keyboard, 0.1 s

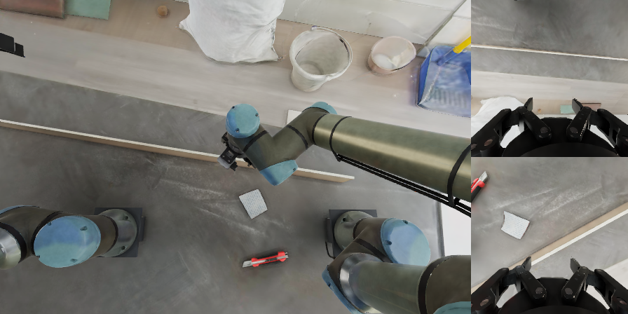R 18 736 187, -1 100 0, -77 0 64, 88. L -510 385 337, -5 92 39, -99 -9 8, 88. Camera 884, 0 97 24, 100 0 0

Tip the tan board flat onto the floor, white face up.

L> a18 f19 w10 k2 e2 j1
